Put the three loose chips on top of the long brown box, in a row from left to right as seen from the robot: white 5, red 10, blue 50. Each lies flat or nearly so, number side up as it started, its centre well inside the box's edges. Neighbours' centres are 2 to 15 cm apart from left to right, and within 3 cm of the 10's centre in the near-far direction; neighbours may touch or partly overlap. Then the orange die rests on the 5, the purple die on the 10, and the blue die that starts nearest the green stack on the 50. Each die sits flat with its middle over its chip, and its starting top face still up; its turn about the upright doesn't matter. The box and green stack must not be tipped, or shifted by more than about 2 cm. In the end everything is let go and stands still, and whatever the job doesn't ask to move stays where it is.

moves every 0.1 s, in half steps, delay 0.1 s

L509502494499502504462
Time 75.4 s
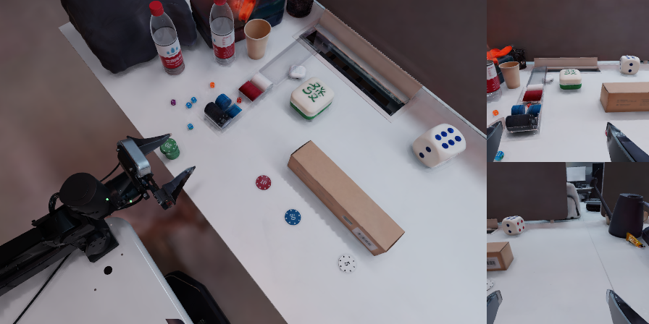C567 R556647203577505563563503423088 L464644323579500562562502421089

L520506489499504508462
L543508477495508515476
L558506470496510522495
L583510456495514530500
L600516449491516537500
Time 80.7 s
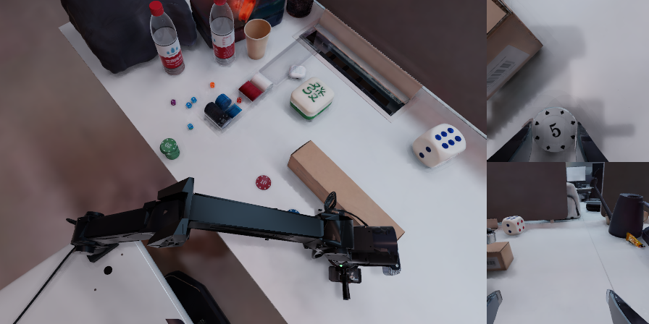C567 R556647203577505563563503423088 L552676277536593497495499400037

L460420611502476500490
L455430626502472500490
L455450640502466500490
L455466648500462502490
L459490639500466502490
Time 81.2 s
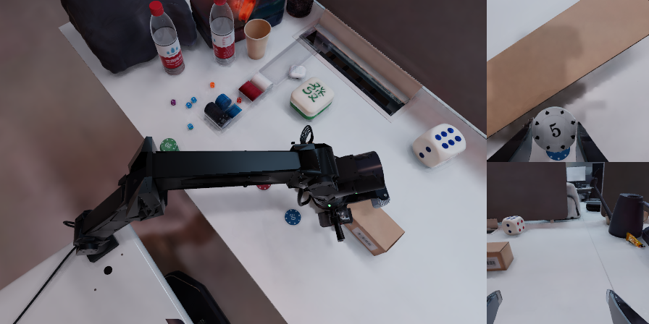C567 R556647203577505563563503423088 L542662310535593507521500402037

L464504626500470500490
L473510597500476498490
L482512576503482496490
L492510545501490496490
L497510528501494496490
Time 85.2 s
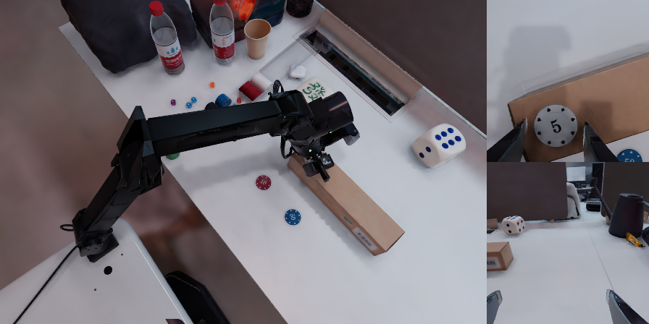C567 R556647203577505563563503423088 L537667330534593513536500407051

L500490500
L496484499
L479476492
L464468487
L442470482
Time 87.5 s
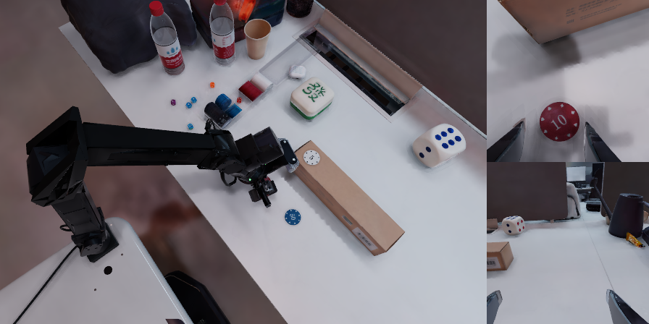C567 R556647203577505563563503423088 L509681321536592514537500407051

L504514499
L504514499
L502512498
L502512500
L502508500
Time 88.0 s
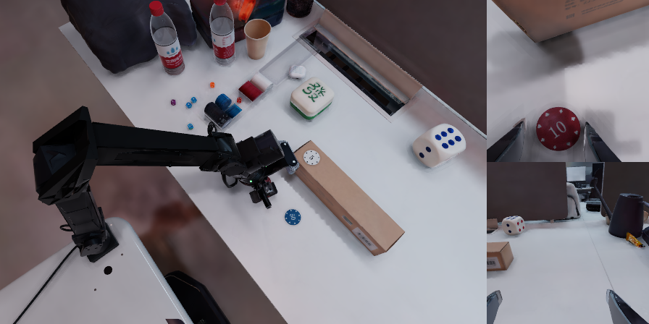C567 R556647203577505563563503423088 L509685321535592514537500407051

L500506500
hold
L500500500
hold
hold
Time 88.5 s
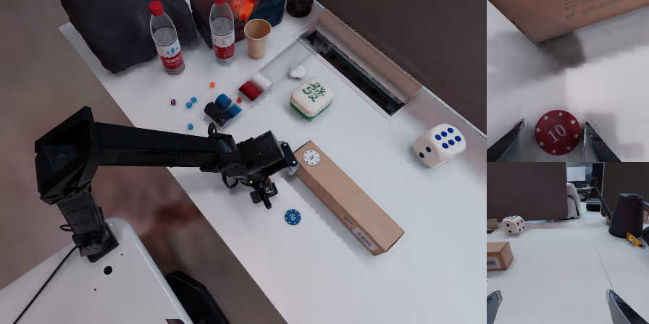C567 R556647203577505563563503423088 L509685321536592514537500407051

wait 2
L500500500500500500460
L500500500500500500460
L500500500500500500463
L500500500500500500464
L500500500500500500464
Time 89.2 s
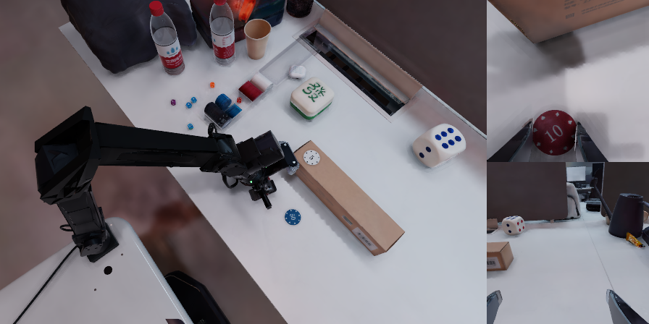C567 R556647203577505563563503423088 L509685321536592514537500407037

L500500500500500500464
L500492500
L500482500
L508456501
L516432501500502498490
L536416500500504498490
L549412497500506500490
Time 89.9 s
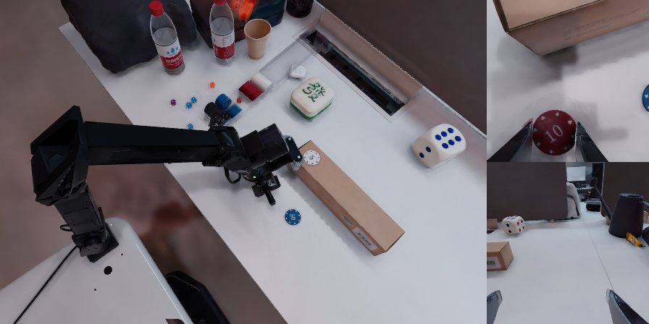C567 R556647203577505563563503423088 L515672322537592514535500406037

L574424495500508502490
L587440493497510504490
L594472494497508506490
L594494494497506506490
L578514494499506504490
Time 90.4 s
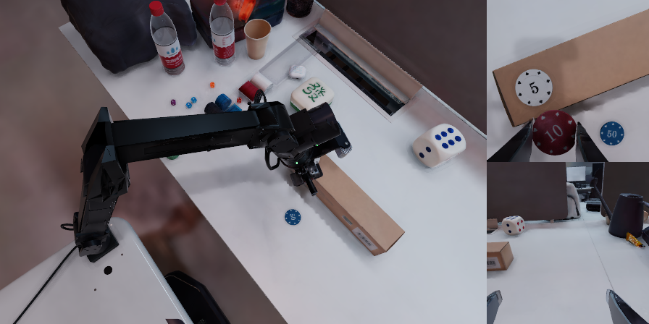C567 R556647203577505563563503423088 L536662322537592511530500405037

L562520495
L539516499
L520514500
L506506501
L504498501
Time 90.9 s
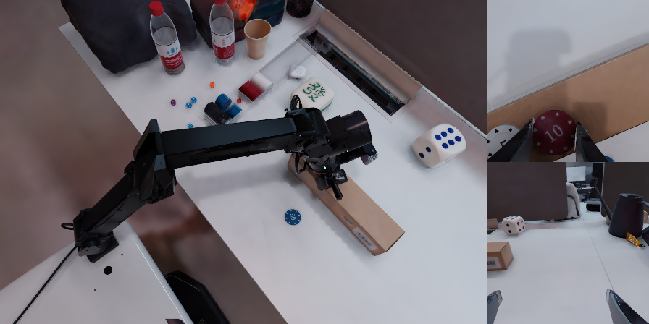C567 R556647203577505563563503423088 L544667321536593510528500404037

L504494501
L502496500
hold
hold
L502496502
L502496502
L502496500
L502496502
L502496502
L502496502
L502496500
L502496502
L502496500
L502496500
L502496500
L502496500
L502496500
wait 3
L502502500
L502506500
L500508500500502500515
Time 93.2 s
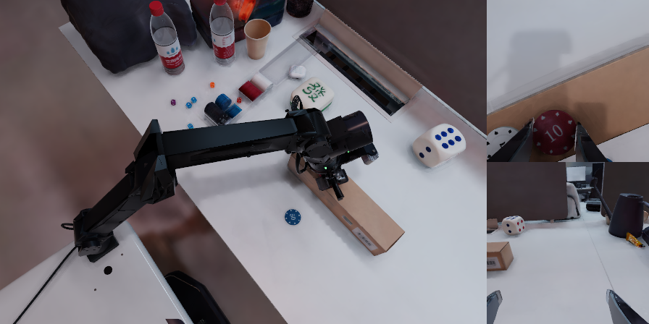C567 R556647203577505563563503423088 L545667321537592511528500404038

L498508500500502502515
L498502500500500502513
L498498500
L496494499
L494490497
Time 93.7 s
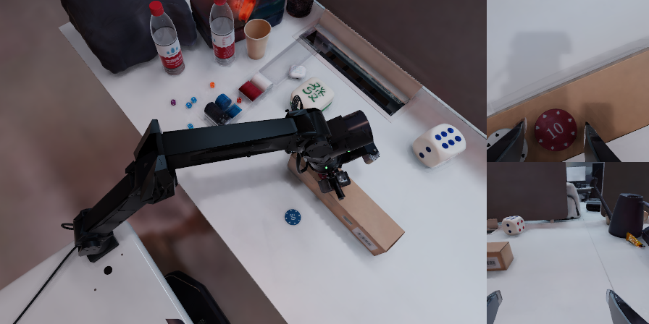C567 R556647203577505563563503423088 L545665321537592511528500404051

L483482483500502502500
L471478470500504500500
L456476452499508496500
L453476445501508492500
L448506436502510490500
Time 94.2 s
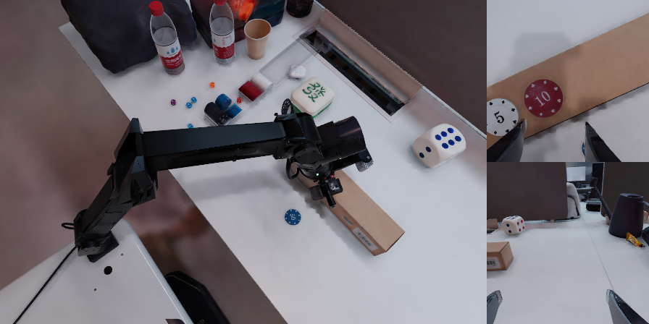C567 R556647203577505563563503423088 L537662313538592509524500403051

L445532431502512490500
L455560443502512490500
L469570458502510488500
L484568475502508490500
L493558484501506492500
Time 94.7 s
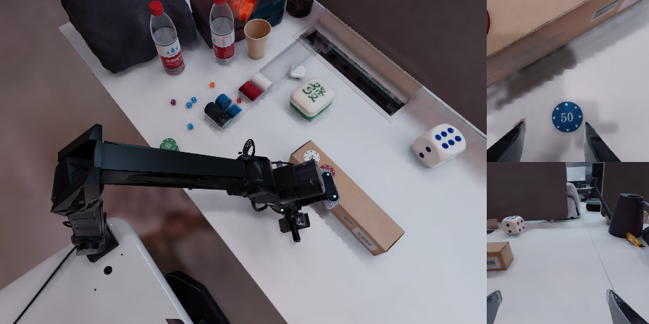C567 R556647203577505563563503423088 L526676300542590507516500401051

L501538492501504492500
L501526496
L503512496
L500508498
L498506498
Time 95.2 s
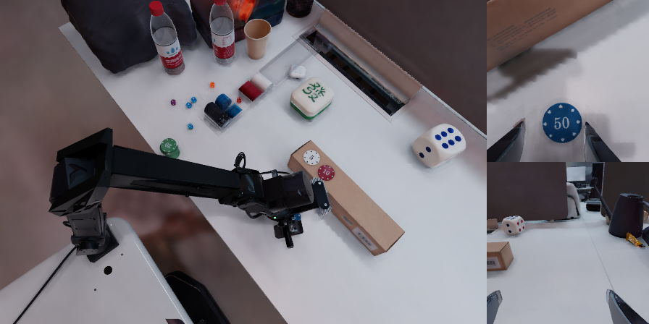C567 R556647203577505563563503423088 L526681299546588507516500401051

L496508497
L496508499
L496508499
L498506498
L498506498
L498506500
L498506500
L498506500
L498506498
L498506498
L498504500
L498504500
L498504498
L498504498
L498504500
L498504500
L498504498
L498504498
L498504500
L498504500
L498504498
L498504498
L501508496
L501514494
L503518492
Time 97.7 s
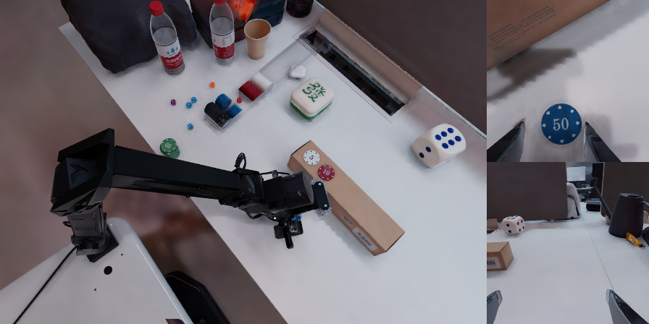C567 R556647203577505563563503423088 L526682299546589507515500401051

L503518494
L501516496
L498514498
L498512500
L498510500
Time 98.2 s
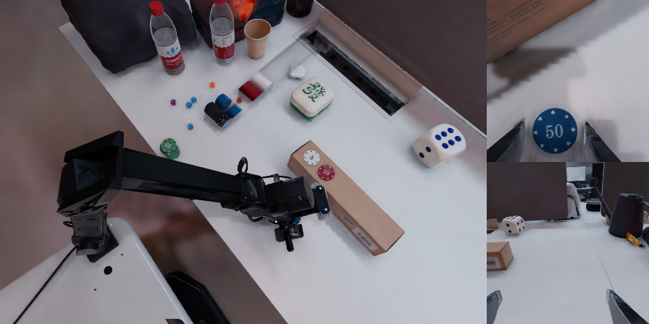C567 R556647203577505563563503423088 L527684298546589507514500401051

L498508500
L498508500
L498508500
L496510499
L496510499
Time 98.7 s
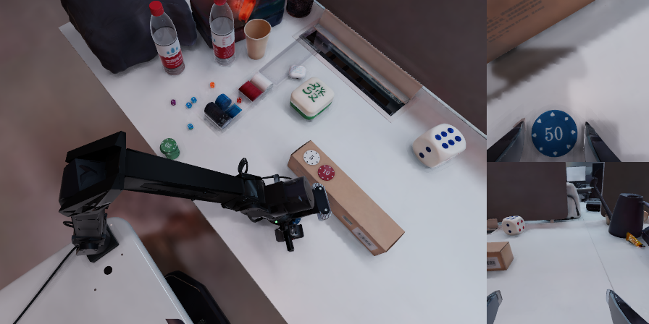C567 R556647203577505563563503423088 L527685298546588507514500401051

L500500500500500500500
hold
hold
hold
L500502500500500500460
L500502500500500500460
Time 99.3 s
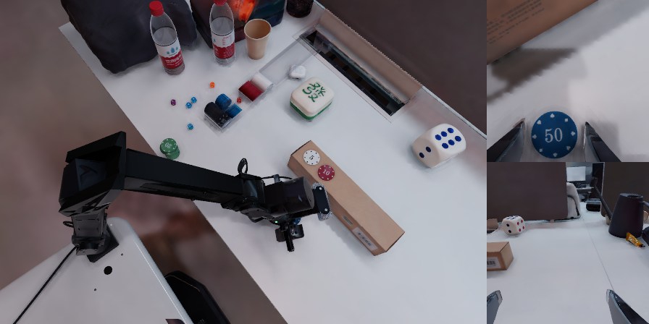C567 R556647203577505563563503423088 L527685298547588507514500401038

L500502500500500500463
L500502500500500500464
L498502500500500500464
L500490500
L502478502
L509448506
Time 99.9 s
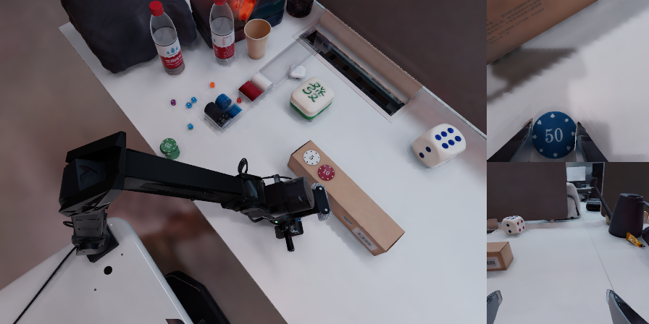C567 R556647203577505563563503423088 L527684298546588507514500401037

L519424509500498500490
L541412521500496500490
L556414530499494504490
L566440540499494506490
L566464542499494508490
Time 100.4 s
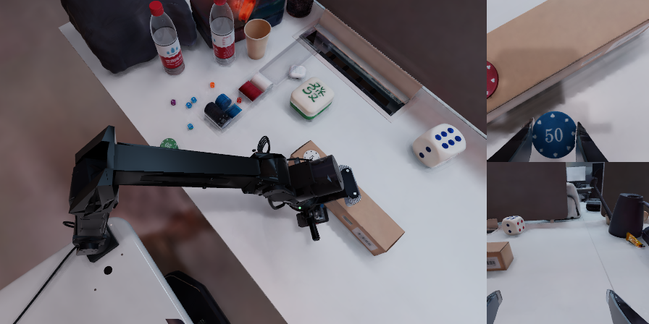C567 R556647203577505563563503423088 L541664303548587508517500401037

L560496537499496508490
L557512532499496506490
L537520521
L518520511
L507510505
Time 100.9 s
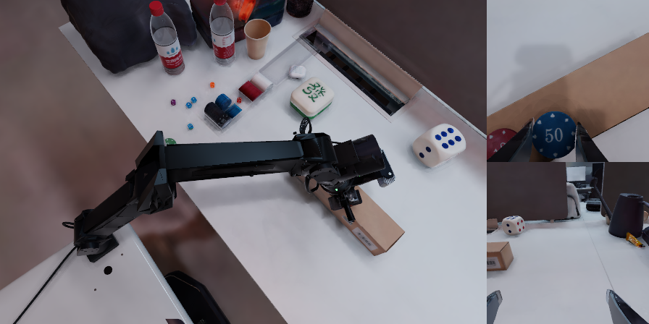C567 R556647203577505563563503423088 L553666310545589509520500402037

L504502503
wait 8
L500502498
L500504500
L500506500500500500515
L500504500500500500515
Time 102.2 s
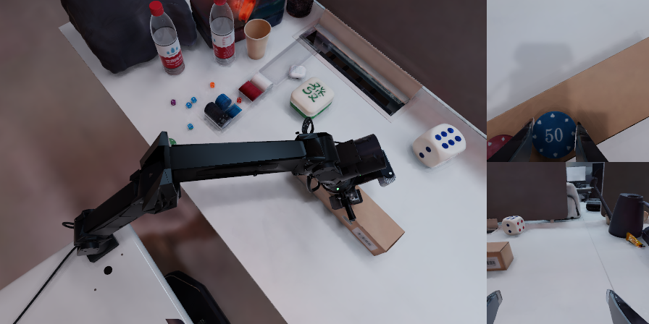C567 R556647203577505563563503423088 L553667311544589509520500402044

L502500500500500500513
L502496500
L498490502
L493486505
L476482522500496500500
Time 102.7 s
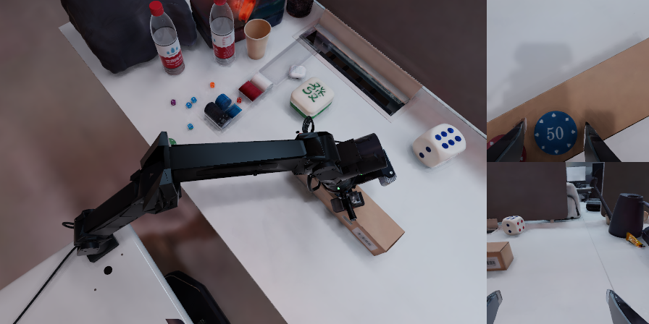C567 R556647203577505563563503423088 L553666311544589509520500402051

L463474536500492500500
L444470561500486498476
L432470575500482498476
L415480593500476500487
L405488603500472500500
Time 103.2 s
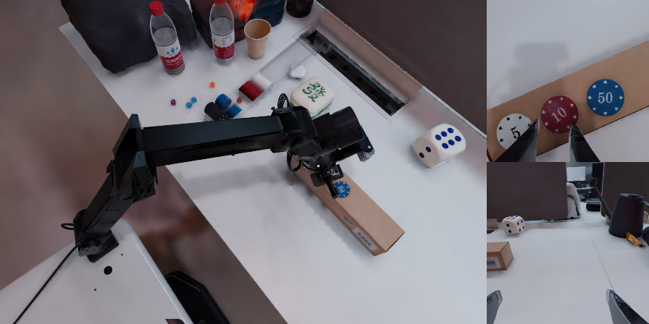C567 R556647203577505563563503423088 L538661325542590514531500405028

L400494606500470500500
L400494606500470498500
L400494604500470498500
L400494606500470498500
L400496606500472500500
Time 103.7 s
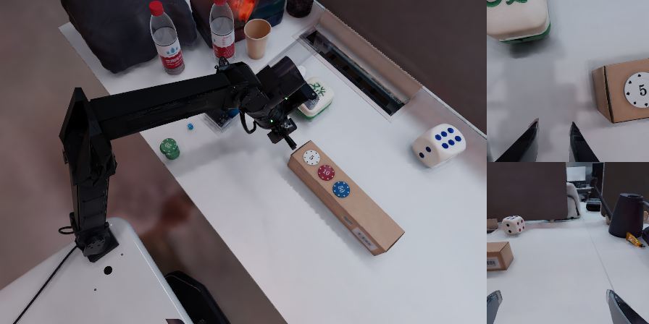C567 R556647203577505563563503423088 L513661351536590523555500416028

L398498604500472500500
L396500604500472500500
L396502604500472500500
L401516598500472500500
L408530593500472502500
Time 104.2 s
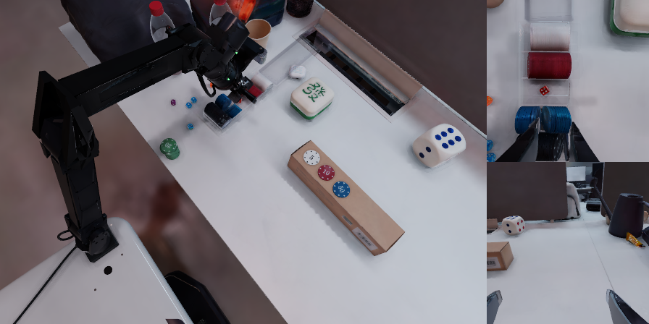C567 R556647203577505563563503423088 L488661376529591531574500432028

L425552580498474502500
L435562570498478500500
L457562549500482500500
L469562535500486500500
L484548520502492500500
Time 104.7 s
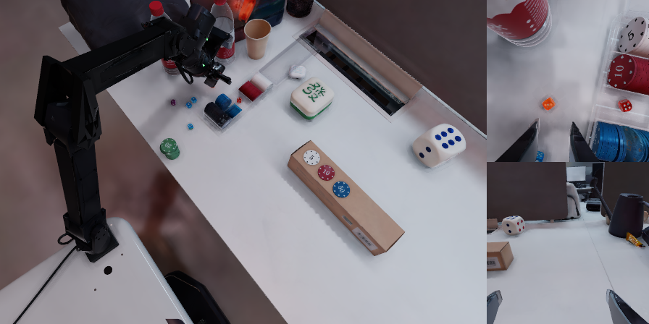C567 R556647203577505563563503423088 L473674391522592534584500445028

L494536509
L497518508
L499508506
L498504502
L496504501
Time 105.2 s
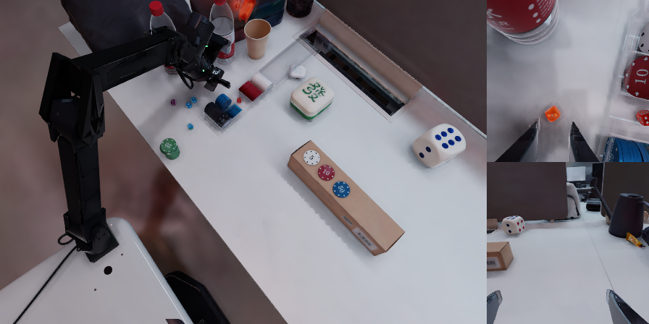C567 R556647203577505563563503423088 L473678392522591535584500446028

L496504501
L496504501
L498504502
L498504502
L498504502
L498504502
L498504502
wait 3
L498506502
L499510504500502500500
L501518506500504500500
L503522509498506500500
L505520507500508500500
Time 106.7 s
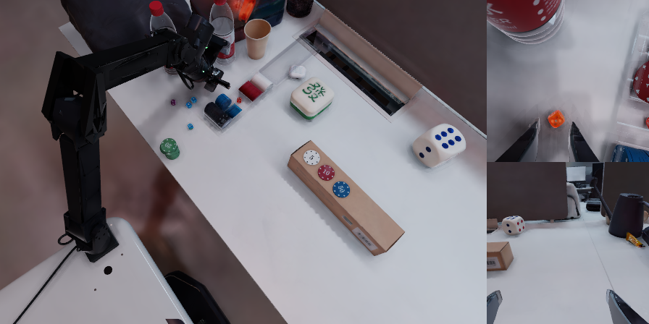C567 R556647203577505563563503423088 L472682393521591534584501446028

L505516507500506498500
L507508505
L506508503
L504504499500504498472
L504500499500504498472
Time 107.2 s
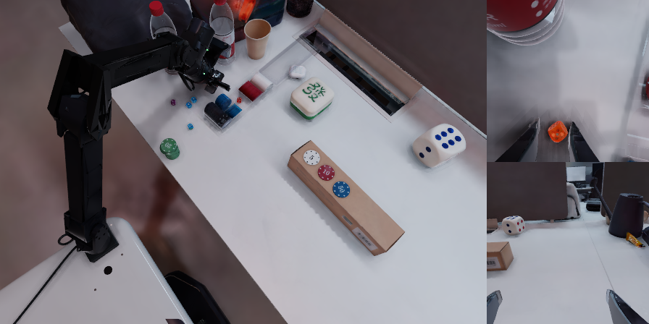C567 R556647203577505563563503423088 L473685394522591534583500445015

L504498499500504500486
L502498498498502500486
L502498498498502500486
L501488494
L500476490
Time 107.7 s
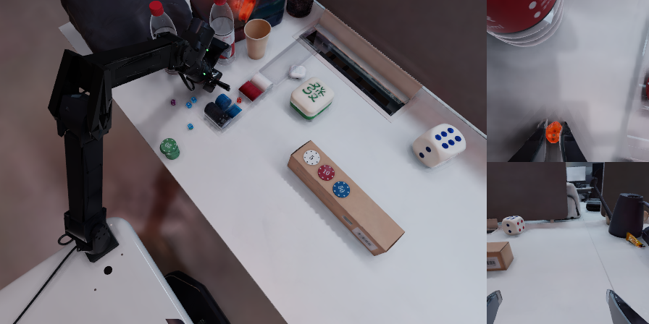C567 R556647203577505563563503423088 L473685394522591534583500445015

L504450478500506498490
L510426469500510498490
L529414448500518498490
L543412430500522500490
L569422411498528500490
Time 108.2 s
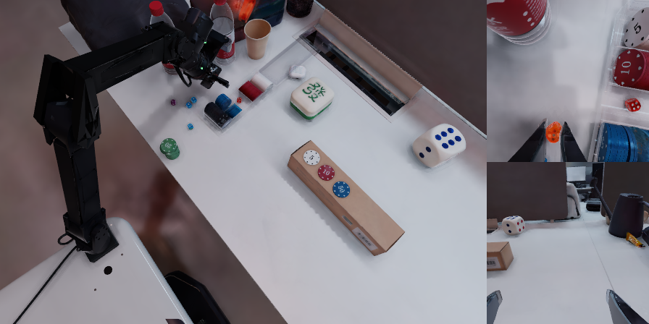C567 R556647203577505563563503423088 L476670386524591533579501439015

L585430401498532500490
L602456392498532500490
L611474388498532500490
L617486389500530500490
L618492393500528500490
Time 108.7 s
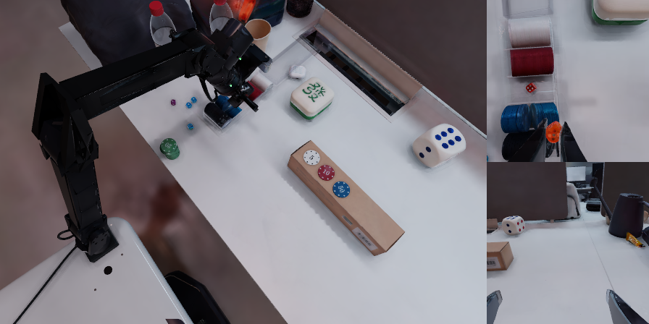C567 R556647203577505563563503423088 L504660359534591524558500419015

L618498395500526500490
L614502394500526502490
L605504401500524502490
L596510407500522500490
L574514426500516502490
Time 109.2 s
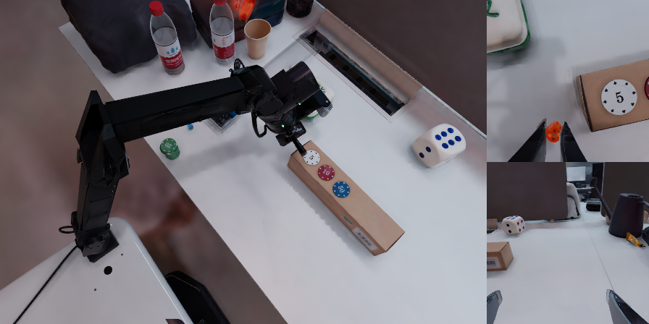C567 R556647203577505563563503423088 L529662338538591517541500409015

L559514443500512502490
L535514465500506502490
L518514477
L508506491
L505498497
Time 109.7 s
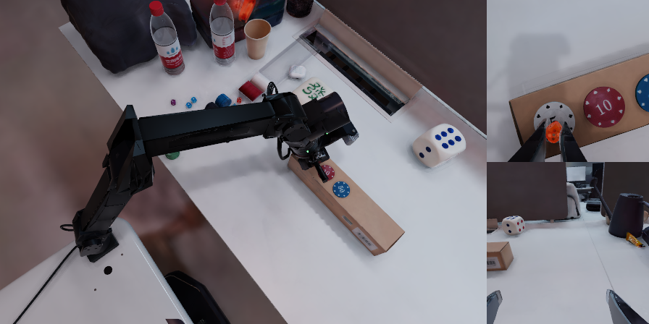C567 R556647203577505563563503423088 L536666330537592514536500407015

L504494499
L504494499
L502496500
hold
hold
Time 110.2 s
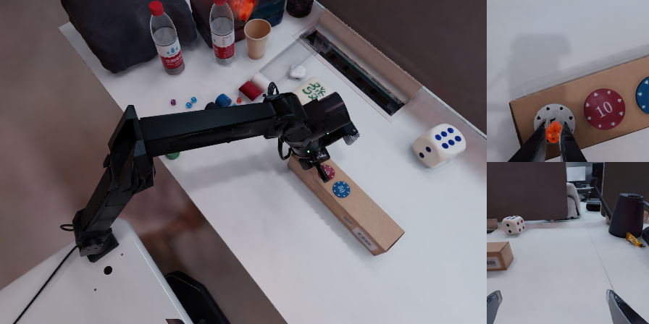C567 R556647203577505563563503423088 L537665330537592515537500407015

L502498498
L502498498
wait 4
L500500498500502498515
L500504500500502498515
L500500498500502500512
L500490498
L500480498
L496478497
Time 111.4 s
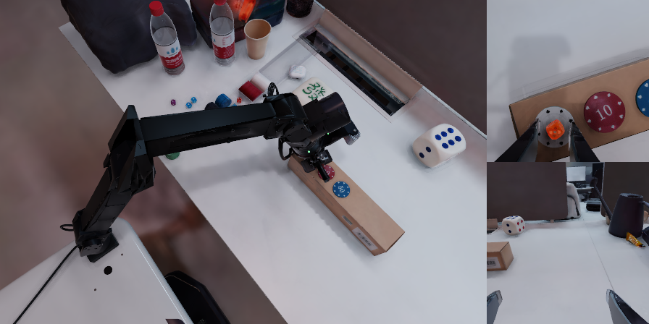C567 R556647203577505563563503423088 L537664330538591515536500407028

L492478501
L483484503
L463484514500500502500
L447478525498498500500
L422476541498496500500
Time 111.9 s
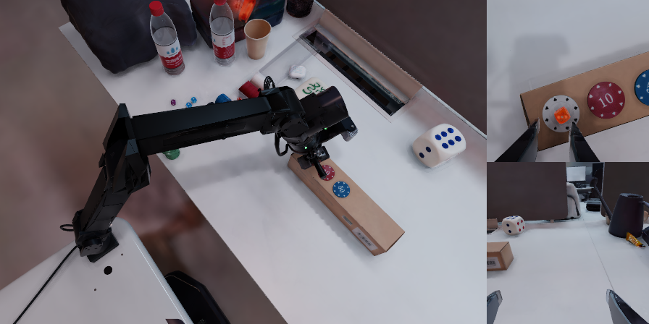C567 R556647203577505563563503423088 L530661333536592515538500407028

L406476548500494498500
L388482559500492498500
L379488566500492498500
L372494571498492500500
L372496567498492500500
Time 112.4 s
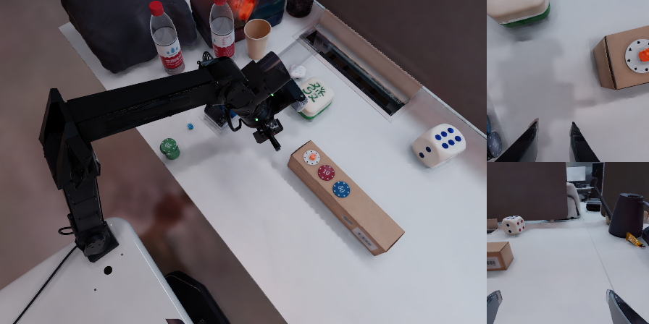C567 R556647203577505563563503423088 L501658349534592518547500412028

L373498565498492498500
L373498565500494498500
L373504565500494498500
L375510563500494500500
L380528560498494500500
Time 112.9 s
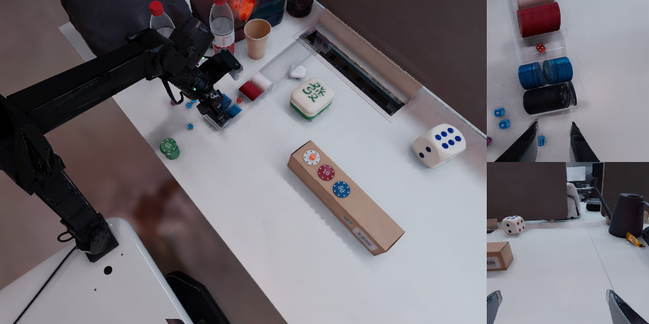C567 R556647203577505563563503423088 L472659365532592522555500417028

L384540557498494500500
L402556548498496498500
L417568542498496498500
L442566530
L457560525500500498500
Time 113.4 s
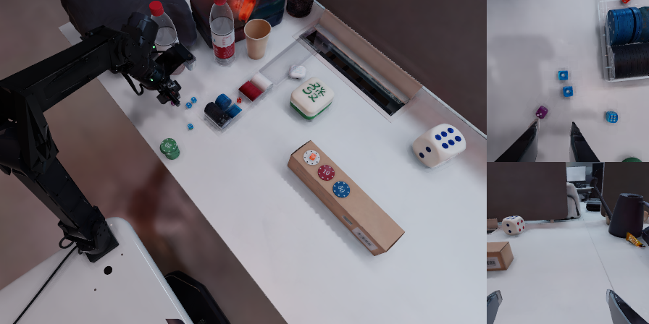C567 R556647203577505563563503423088 L448672377529593523562500422028

L481544513
L493532507
L502514500
L502506498
L503502494
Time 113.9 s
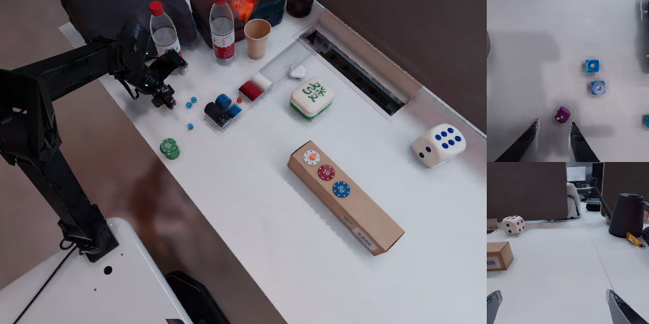C567 R556647203577505563563503423088 L445678379529593524562501421028

L503502494
L503502494
L503502494
L503502494
L503502494
L505502495
L505502495
L503502494
L503502494
L503502496
L503500496
L503500496
L503500496
L503500496
L503500496
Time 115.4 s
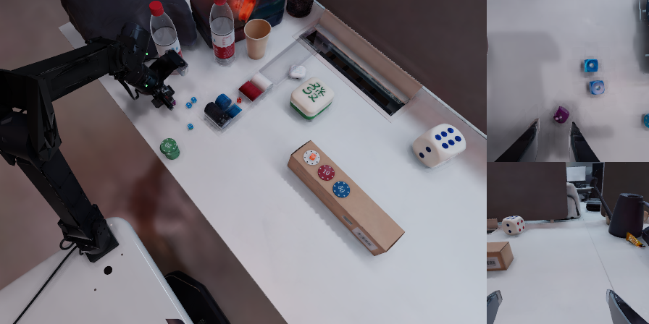C567 R556647203577505563563503423088 L445679379530593523561500421028

hold
hold
hold
hold
L500502498500508500500
L502504498500518500500
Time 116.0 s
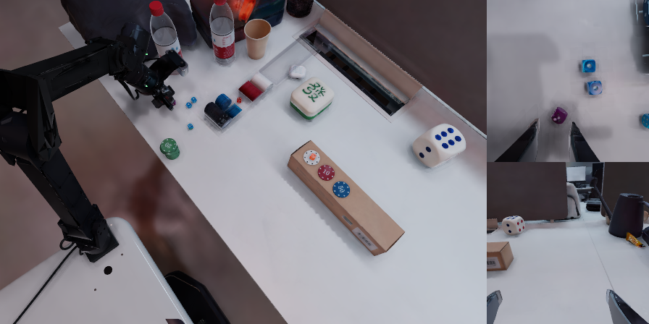C567 R556647203577505563563503423088 L445679378531593522560500420028

L504508501500534500500
L506510501500544500500
L506516499500546500500
L507520497500544500500
L507518497500534500500
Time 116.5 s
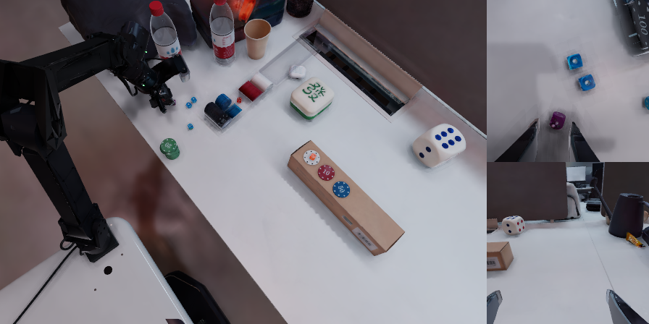C567 R556647203577505563563503423088 L446682379536593512534499406028

L506514499500524500500
L504508501500514498500
L504506501500506498500
L502502500498502500472
L502502500500502500472
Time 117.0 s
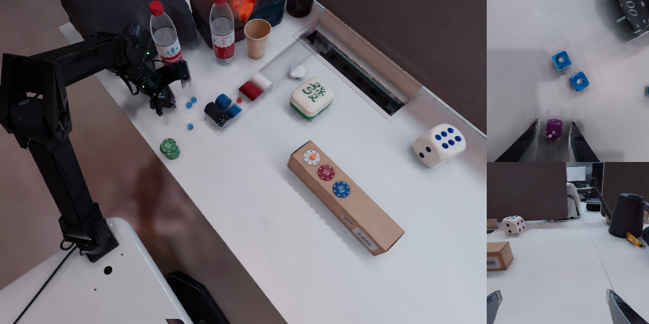C567 R556647203577505563563503423088 L447684379537592508524499403014

L502502498500502500485
L502500498500500500489
L502502498500500500489
L502502498500500500489
L504490499
L505482497
L518460489
L529440485
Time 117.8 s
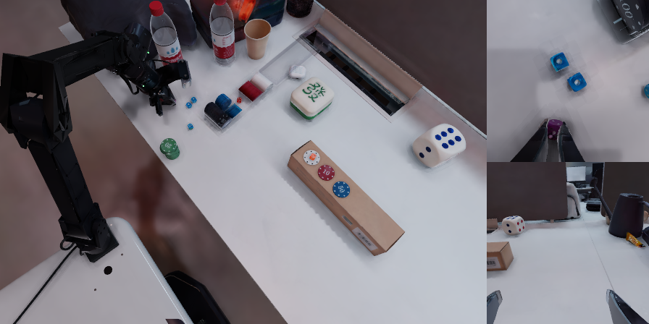C567 R556647203577505563563503423088 L448682378537592508523499403012

L548424472
L562420460
L583426446498496502490
L598434438498494502490
L610454430498492502490
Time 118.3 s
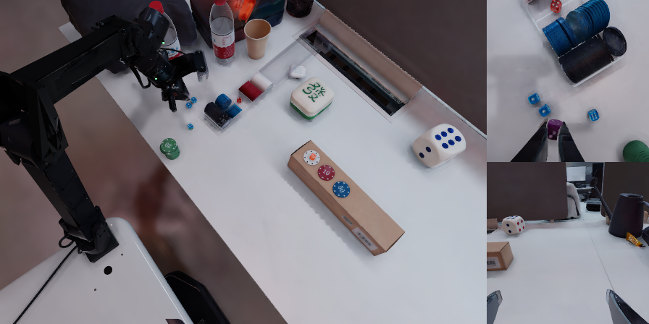C567 R556647203577505563563503423088 L465664368538592508522499402012

L616468429498492502490
L620482430500490502490
L622488432502490500490
L624494433502490500490
L626498433502490500490
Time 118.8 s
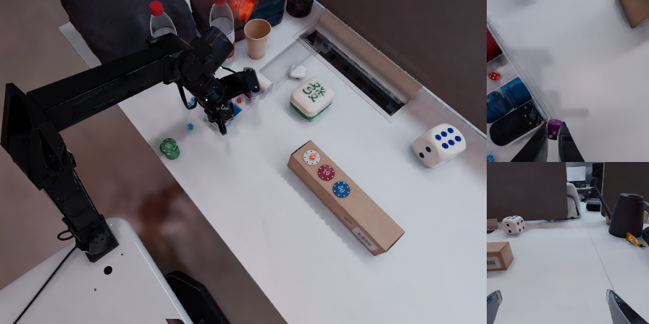C567 R556647203577505563563503423088 L495660349537593507522499403012

L625500435502490500490
L626498433502490500490
L626500433502492500490
L622502430502492500490
L611508436502492500490
